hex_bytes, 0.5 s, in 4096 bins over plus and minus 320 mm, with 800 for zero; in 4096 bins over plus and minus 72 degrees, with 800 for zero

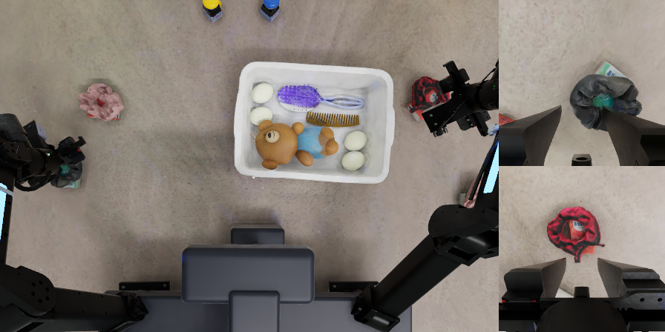R 463 733 164, 2 99 11, 50 9 -86, 45. L -426 790 26, -3 100 3, -84 -1 -55, 52. Camera 853, 1 100 2, 100 -2 0

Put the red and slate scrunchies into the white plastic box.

84D82B88D7FE81B7B178F7FD8008268028008055CB
